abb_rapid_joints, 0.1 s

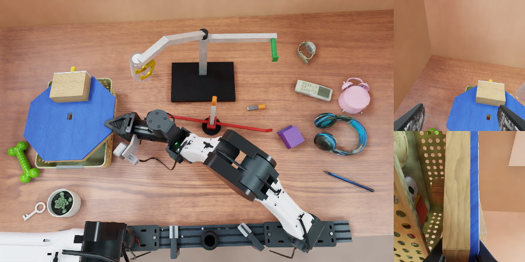R joints 54 138 80 53 -25 -90, 318 289 116, 20 98 -9, 5 8 100, 18. L joints 85 74 94 -67 68 44, 174 486 428, 94 19 -28, 20 -98 2, 59. Camera 33 31 895, 32 0 -95, -2 -100 -1
T_ROB_R: MoveAbsJ [53.8,137.8,80.1,52.6,-25.1,-90.1], vmax, fine, tool0;
T_ROB_R: g_MoveTo 18.5;
T_ROB_L: MoveAbsJ [85.2,73.6,93.6,-67.3,67.6,43.7], vmax, fine, tool0;
T_ROB_L: g_MoveTo 59.2;

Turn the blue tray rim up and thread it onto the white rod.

T_ROB_R: MoveAbsJ [54.6,133.6,84.9,46.5,-26.8,-89.8], vmax, fine, tool0;
T_ROB_R: g_MoveTo 0.4;
T_ROB_L: g_MoveTo 59.7;
